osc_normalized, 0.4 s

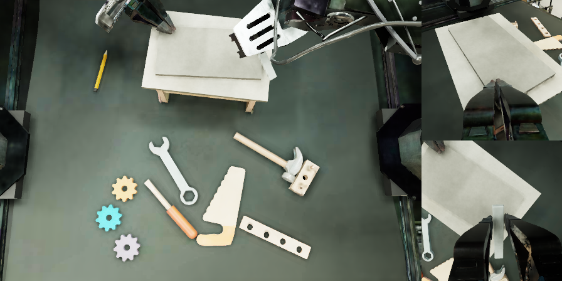R 166 -88 222, 34 27 -90, 54 -84 -5, 14. L 218 62 154, -50 -79 -37, -85 53 1, 0. Camera -113 -10 711, 20 -1 -98, -1 -100 1

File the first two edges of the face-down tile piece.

[-0.071, 0.081, 0.013, 0.072, -0.043, 0.453, 1.00, 0.000, 0.000, 0.000, 0.000, 0.000, 0.000, 1.00]
